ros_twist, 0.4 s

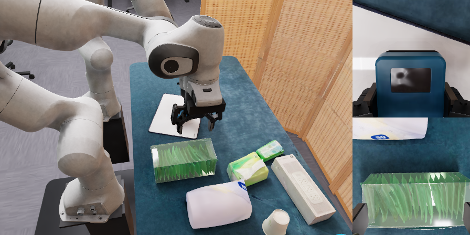R 320 -248 293, -3 -1 -100, -100 0 3, 85. L 383 92 54, 0 -2 -100, -6 -100 2, 50. Camera 163 -773 839, 14 73 -67, 98 -18 1

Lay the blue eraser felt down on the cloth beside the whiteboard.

right_twist: {linear: {x: 0.000, y: 0.000, z: 0.000}, angular: {x: 0.00, y: 0.00, z: 0.00}}
right_gripper: {position: 0.085}
left_twist: {linear: {x: 0.047, y: -0.136, z: 0.000}, angular: {x: 0.00, y: 0.00, z: 0.29}}
left_gripper: {position: 0.010}
